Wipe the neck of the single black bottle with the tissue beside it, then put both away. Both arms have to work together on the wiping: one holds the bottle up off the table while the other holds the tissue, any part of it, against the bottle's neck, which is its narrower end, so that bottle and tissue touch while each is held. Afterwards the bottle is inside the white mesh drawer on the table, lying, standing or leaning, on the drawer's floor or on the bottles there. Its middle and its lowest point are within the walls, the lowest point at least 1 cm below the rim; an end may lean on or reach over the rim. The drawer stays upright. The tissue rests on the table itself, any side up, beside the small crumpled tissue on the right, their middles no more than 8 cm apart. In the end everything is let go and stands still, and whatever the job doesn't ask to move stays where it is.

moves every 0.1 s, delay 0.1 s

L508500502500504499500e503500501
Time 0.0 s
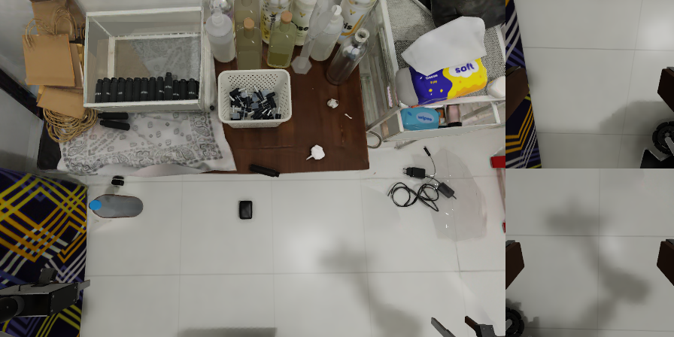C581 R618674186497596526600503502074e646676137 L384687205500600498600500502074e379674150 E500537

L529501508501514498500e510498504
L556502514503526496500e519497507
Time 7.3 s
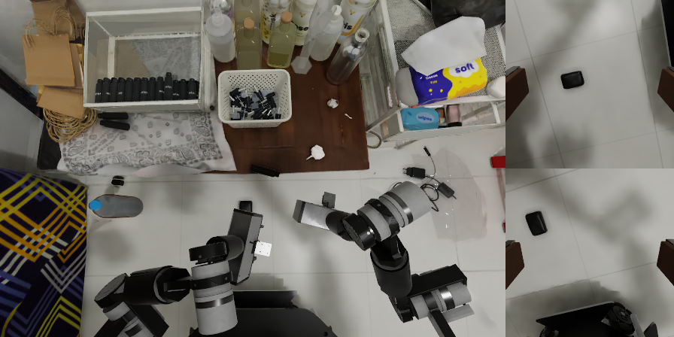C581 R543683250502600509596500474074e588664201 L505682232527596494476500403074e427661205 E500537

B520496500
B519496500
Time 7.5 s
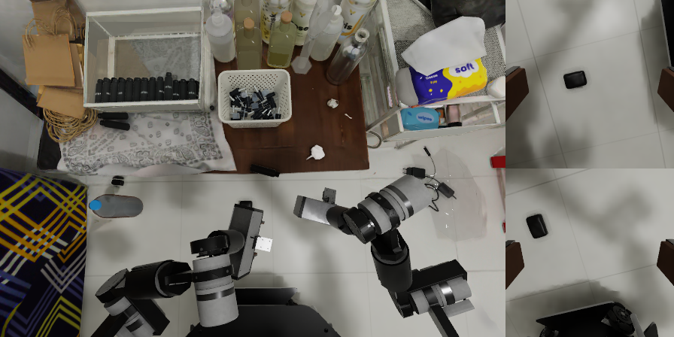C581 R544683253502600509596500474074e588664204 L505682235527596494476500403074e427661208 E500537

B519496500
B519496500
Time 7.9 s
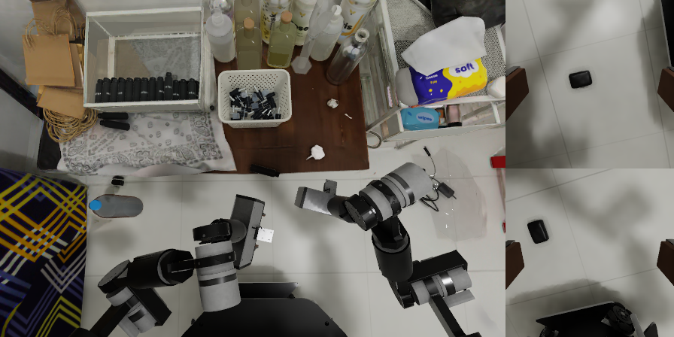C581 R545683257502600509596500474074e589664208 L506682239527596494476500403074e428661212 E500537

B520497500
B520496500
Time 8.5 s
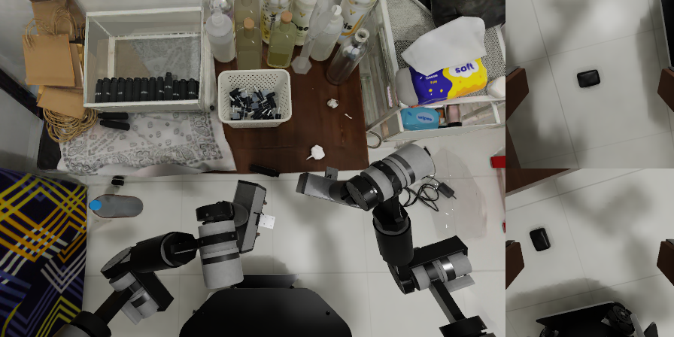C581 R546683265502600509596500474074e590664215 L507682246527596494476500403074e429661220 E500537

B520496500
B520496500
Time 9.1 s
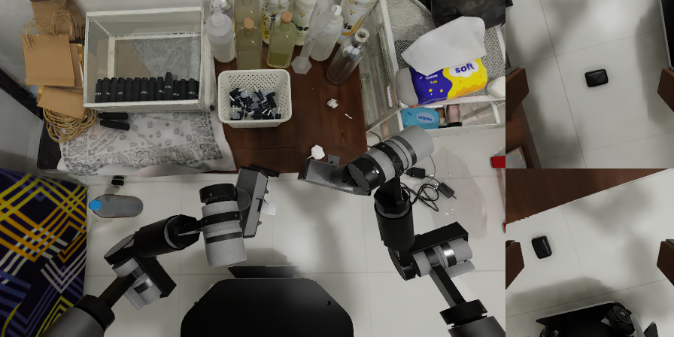C581 R547683272502600509596500474074e591664223 L508682254527596494476500403074e430661227 E500537

B520496500
B519497500
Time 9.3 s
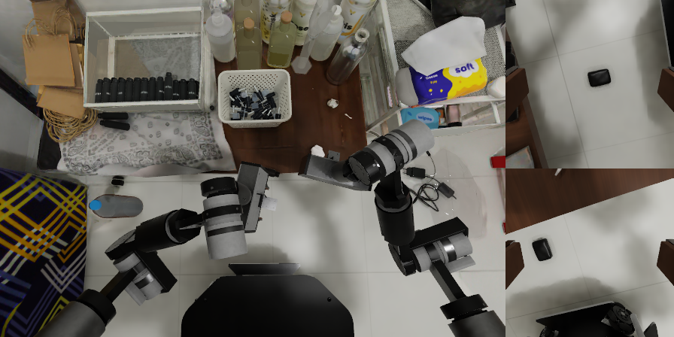C581 R547683274502600509596500474074e592664225 L508682256527596494476500403074e430661230 E500537

B519497500
B519497500
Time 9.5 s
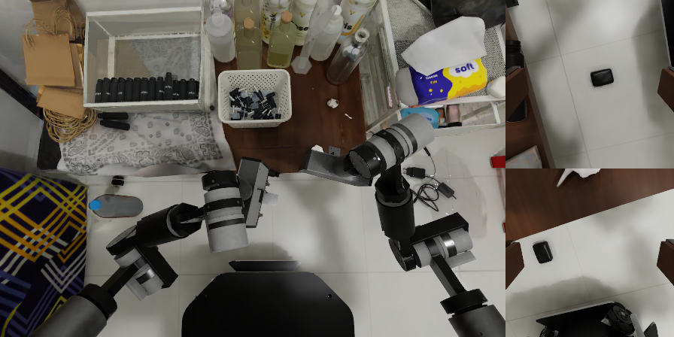C581 R548683277502600509596500474074e592664228 L509682259527596494476500403074e431661232 E500537

B520496500
B520496500
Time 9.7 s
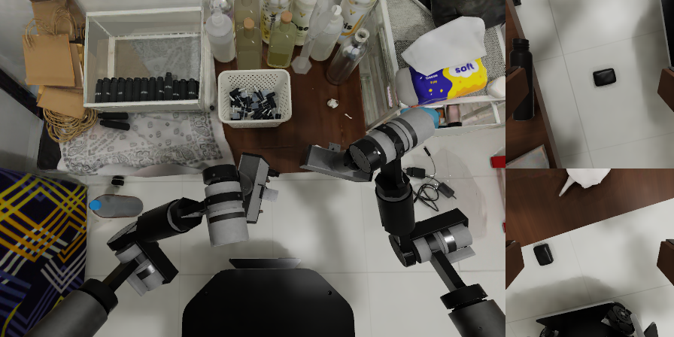C581 R548683279502600509596500474074e592664230 L509682261527596494476500403074e431661235 E500537

B520496500
B520496500
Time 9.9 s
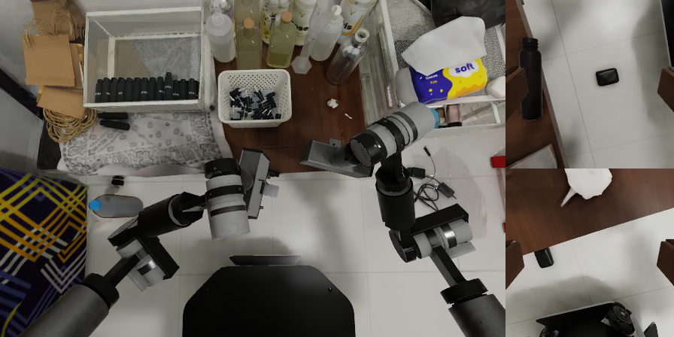C581 R548683282502600509596500474074e593664232 L509682263527596494476500403074e431661237 E500537

B520496500
B515497500
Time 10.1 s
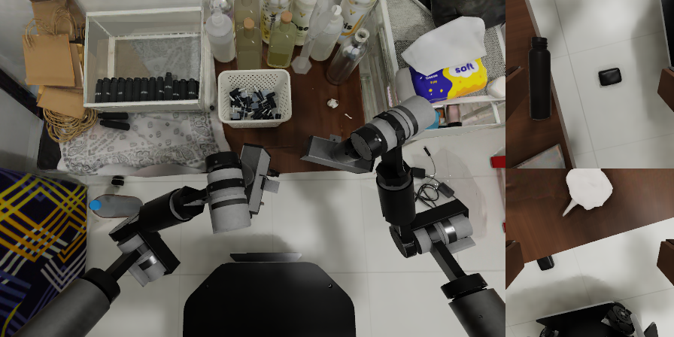C581 R549683284502600509596500474074e593664235 L510682266527596494476500403074e432661240 E500537

B510498500
B505498500
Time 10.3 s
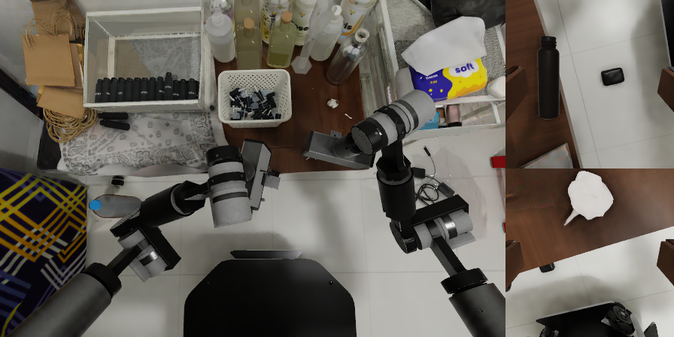C581 R549683286502600509596500474074e593664237 L510682268527596494476500403074e432661242 E500537

hold
hold
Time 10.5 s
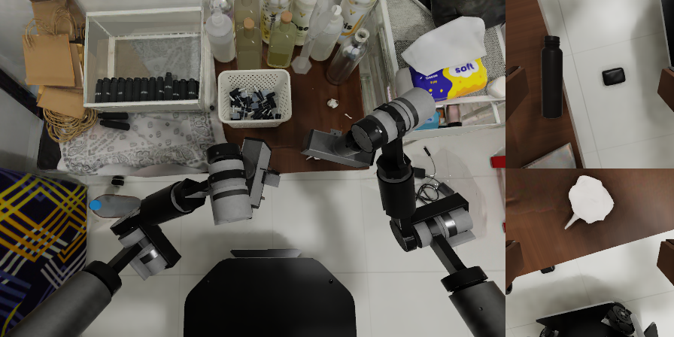C581 R549683287502600509596500474074e594664238 L510682269527596494476500403074e432661242 E500537

hold
R500504502499500500500 L499504503500500501494
R501508504498500500500 L498508507500500503494
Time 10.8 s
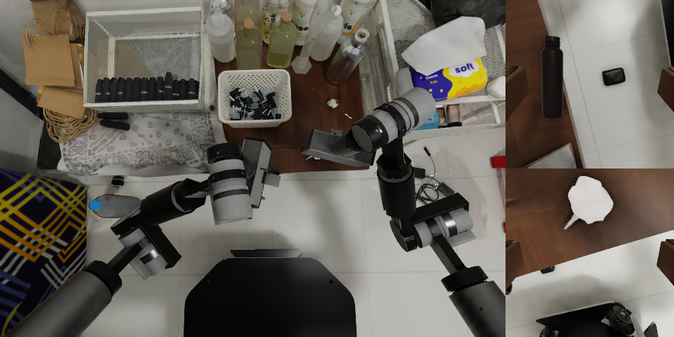C581 R549683287502600508596500474074e594664238 L510682269526596494476500403073e432661242 E500537

R502509504498500500495 L497510508501500504491e492491511
R502509505498500500495 L497510508501501504492e491489512
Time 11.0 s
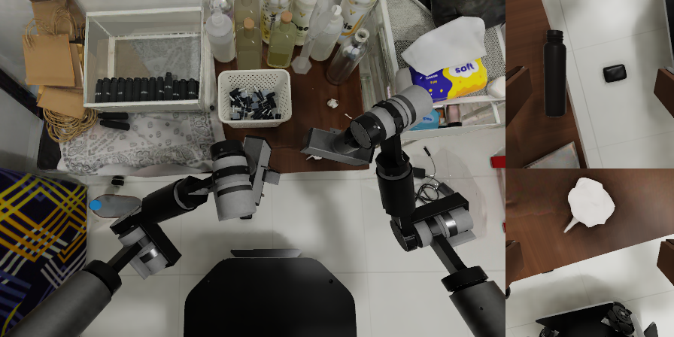C581 R549685288502600507596500474073e594664238 L510684271524597494476500403068e432660244 E500537

R502509505498500500494 L496509509501501504490
R502509505498500501495 L497509509501501504493
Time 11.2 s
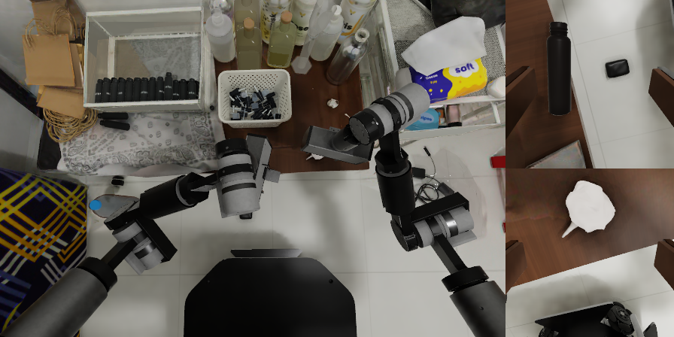C581 R550687289502600505596500474070e594664238 L509686272521598494475500403062e430658246 E500537

R501510504498500501495 L497509508501500504491
R501510504 L498509508501500504492
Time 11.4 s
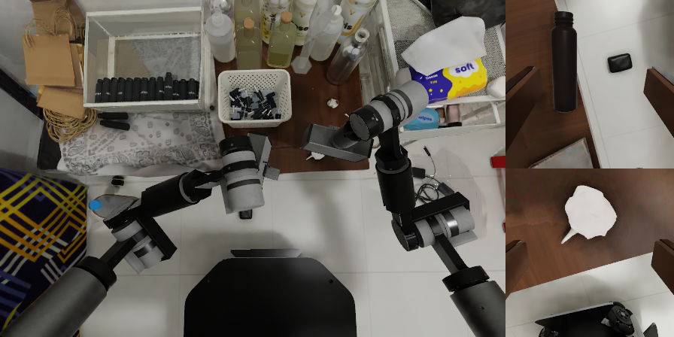C581 R550690290501600503596500474066e595664238 L508689275517598495475500403054e430657247 E500537

R502510504498500500494 L498509508501501504490
R502510504497500500495e506498504 L498509508501501504492
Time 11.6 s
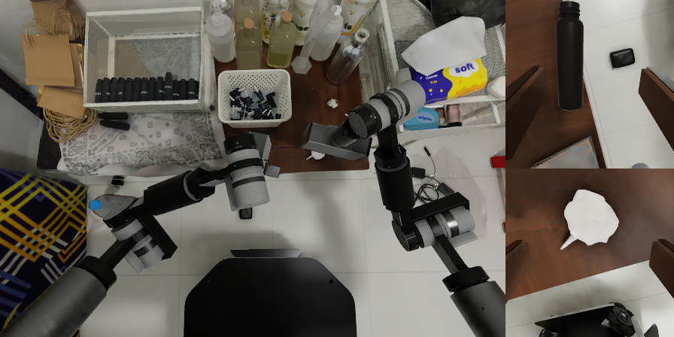C581 R550691291501600503596500474064e595664238 L508690276515599496475500403050e431656247 E500537

R501510504498500500495e506499504 L498510508501501505488
R502509504499500500500 L498510507501501505490
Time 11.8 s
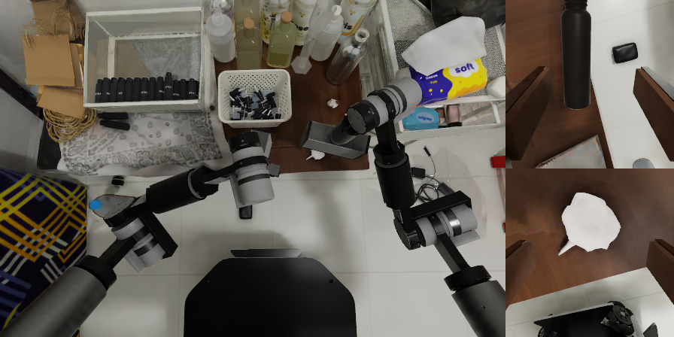C581 R550694292501600501597499474061e597664239 L507693278510599496474499403040e432655248 E500537

R502510503 L498510506501500503493
R501511502 L499511506
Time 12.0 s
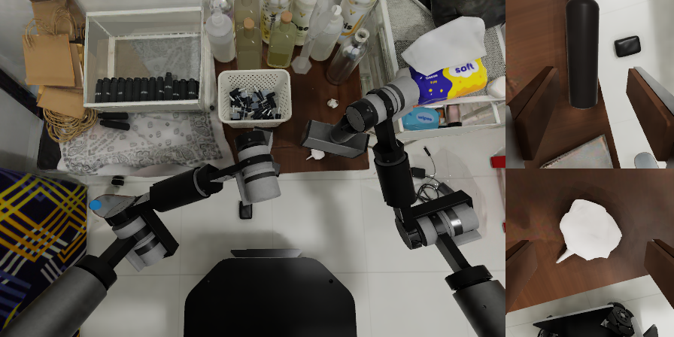C581 R551696293501600500597499474060e597664239 L507694279508600497474499404037e432654248 E500537

R501511501 L499512503
R501511500 L499513501
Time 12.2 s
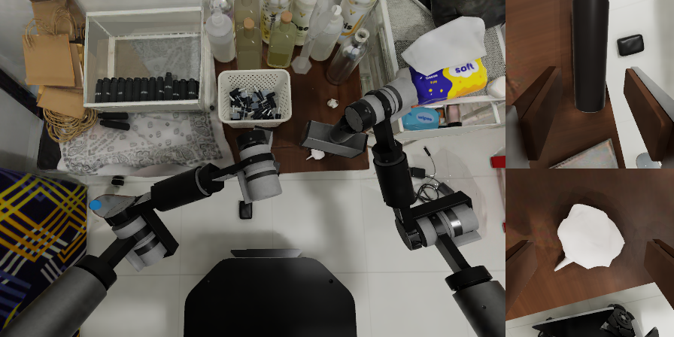C581 R551698293501600500597499474060e597665238 L507697281508600497474500403035e432654248 E500537

R500511500 L500513501
R500510500 L501512500
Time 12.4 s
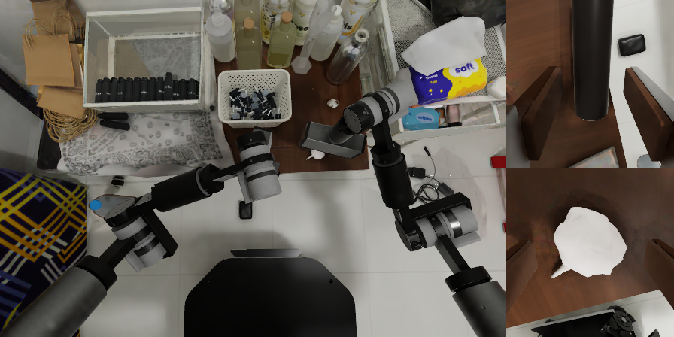C581 R551700293501600500597499474060e598666237 L507700281508600498474500403035e432655247 E500537

R500506499 L500507499
R500505499 L500506499
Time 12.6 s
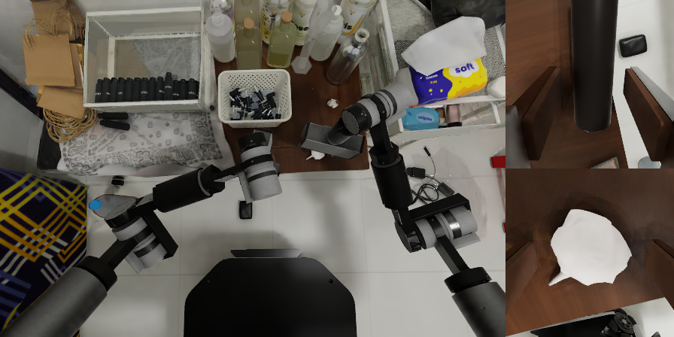C581 R551702293501600500597499474060e598667237 L507702281508600497474500403035e431656247 E500537

R501506500 L501508500e505506493
R501504500499500500460 L500505500500500501466e505505494
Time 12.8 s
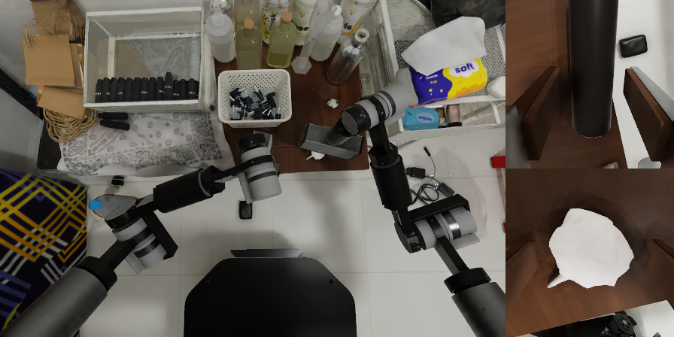C581 R551703293501600500597499474060e598667236 L507703281508600498474500403035e432657246 E500537

R500501500499500500460 L500502499500500501466
R500500500500500500463 L500500500500500500479
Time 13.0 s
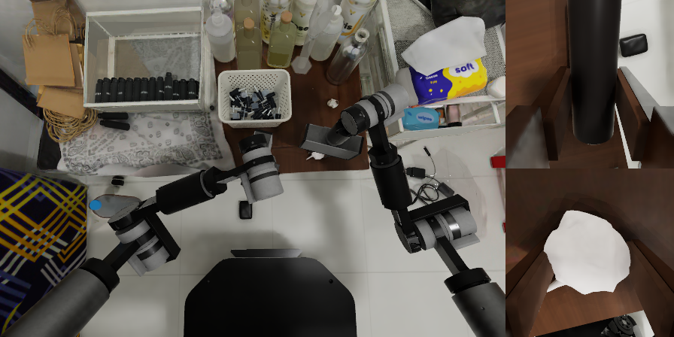C581 R551704293501600499597499474038e598667236 L507704281507600498474499404022e433658245 E500537

R500500500500500500464 L500500500500500500479
R500500500500500500464 L500500500500500500479
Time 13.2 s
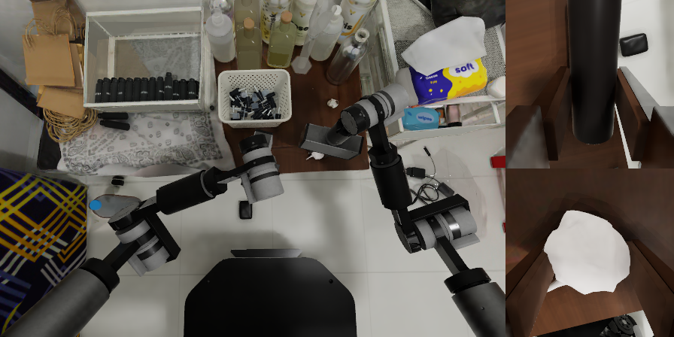C581 R551704293501600499597499474037e598667236 L507704281507600498474500404022e433658245 E500537

R500492500 L500492500
R500484500 L500484500
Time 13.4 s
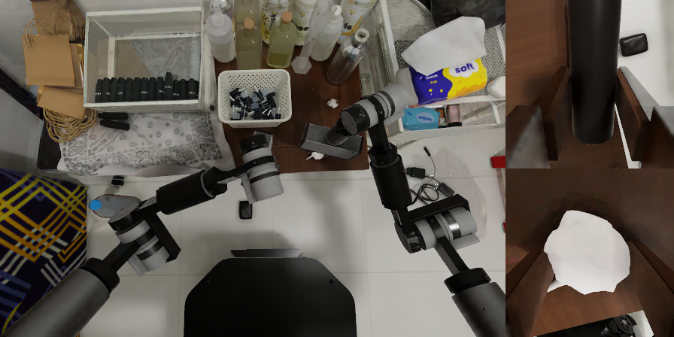C581 R551704293501600499597499474037e598667236 L507704281507600498474499404022e433658245 E500537

R500478501 L500478501
R500474501 L499474501
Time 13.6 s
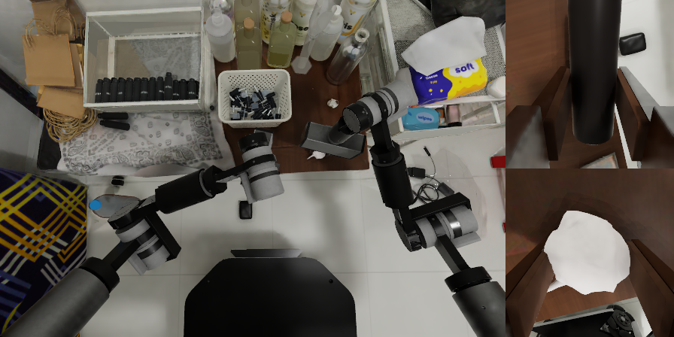C581 R551700293501600499597499474037e598666238 L507700281507600497474499404022e433656246 E500537

R499484501 L500484501
R499496501 L501496501
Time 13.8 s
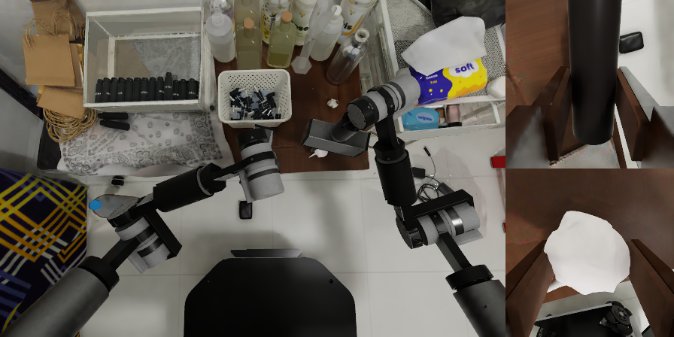C581 R551695293501600499597499474037e597664239 L507695281507600498474499404022e434654247 E500537

hold
hold
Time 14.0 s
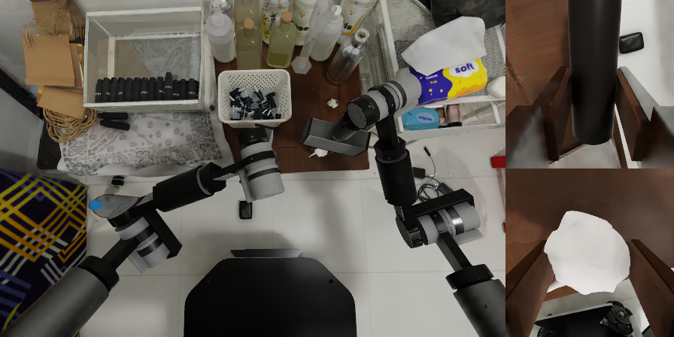C581 R551694293501600499597499474037e597663240 L507694281507600498474500404022e434654248 E500537

hold
R496492501502498503490 L502495503499499497490
R491484501504495507490 L505490507499499494490
R488477501505493509490 L506484511499498491490
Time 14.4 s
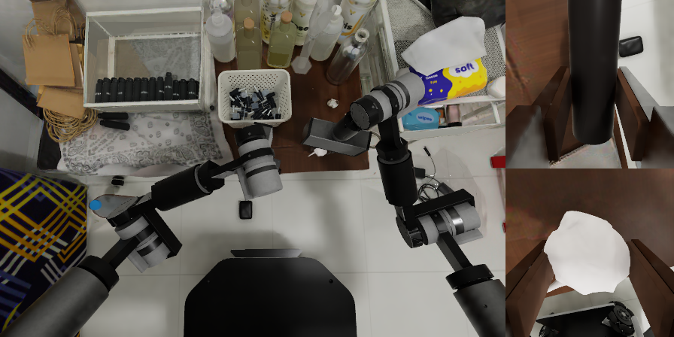C581 R549692294497600501597503476037e597663240 L508693282510599497474500403022e433654248 E500537

R486471502506491511490 L507480513498497488490
R485470503507490512490 L508480514498498488490e485491511
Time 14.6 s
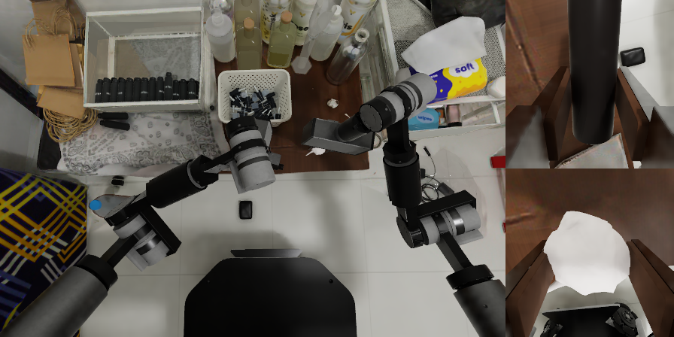C581 R547686294489599505598512483037e598663240 L509689284518598496476500403022e432653249 E500537

R485470502507490512490 L508480514498498489490e483488513
R485470502506491511490 L506480515498497489490
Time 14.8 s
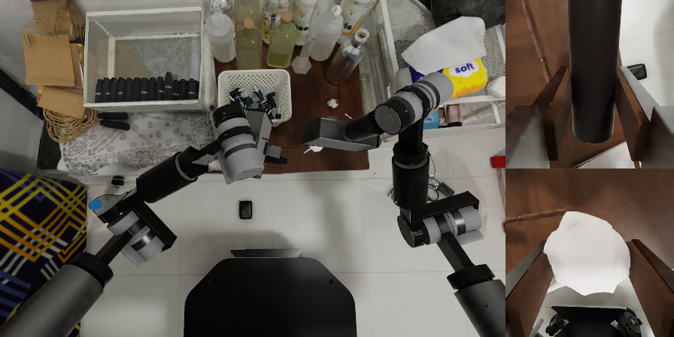C581 R543679294479597509597522491037e598663240 L512684287528596494478501402022e429652251 E500537

R485470502506491511490 L507480514497497489490
R484469502507490512490 L507480514497497489490e486491509
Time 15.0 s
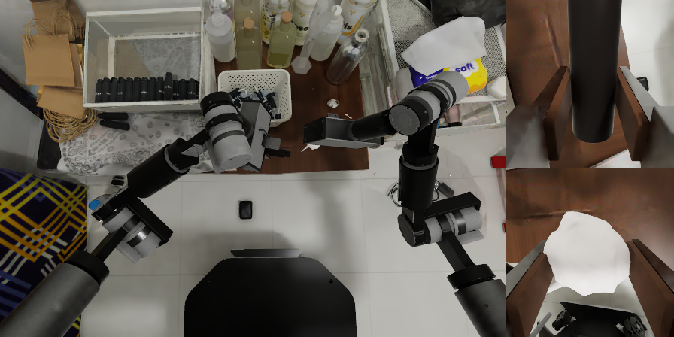C581 R540673295470595512595530499037e598662240 L513680291536593493480501402022e426650252 E500537

R484470502507490512490 L507480514498497488490e482491510
R485470502506491512490 L505480515498497489490
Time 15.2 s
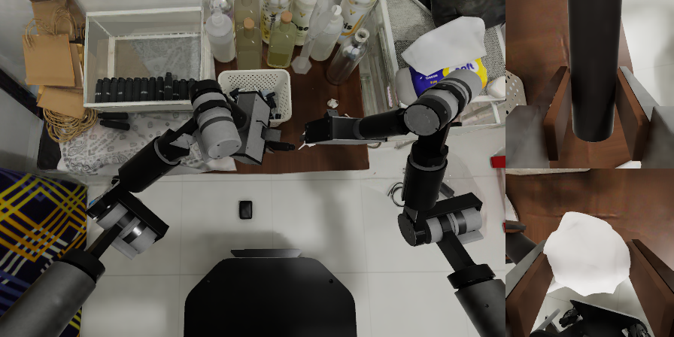C581 R536666295460591514592539509037e598662241 L515675293545589492483500402022e424649254 E500537

R485469502506491511490 L507480514498498489490
R491477501504495506490 L506480507499499494490
